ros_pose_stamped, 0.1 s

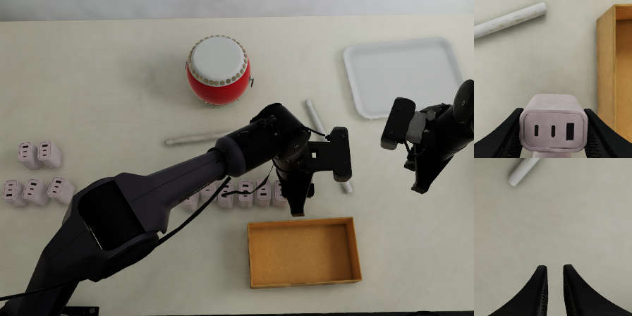R 323 -311 134, 4 7 -100, 93 -37 1, 11. L 285 -114 103, 2 -27 -96, -100 -4 -1, 43. Camera 17 -13 858, 38 3 -93, 5 -100 -1
right_pose: {position: {x: 0.3230, y: -0.3113, z: 0.1341}, orientation: {x: -0.826, y: -0.562, z: -0.034, w: 0.018}}
right_gripper: {position: 0.0112}
left_pose: {position: {x: 0.2851, y: -0.1144, z: 0.1030}, orientation: {x: 0.715, y: -0.685, z: 0.102, w: 0.094}}
left_gripper: {position: 0.0432}

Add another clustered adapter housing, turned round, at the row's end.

right_pose: {position: {x: 0.3229, y: -0.3113, z: 0.1340}, orientation: {x: -0.826, y: -0.562, z: -0.035, w: 0.018}}
left_pose: {position: {x: 0.2868, y: -0.1117, z: 0.0600}, orientation: {x: 0.714, y: -0.686, z: 0.104, w: 0.093}}
left_gripper: {position: 0.0332}
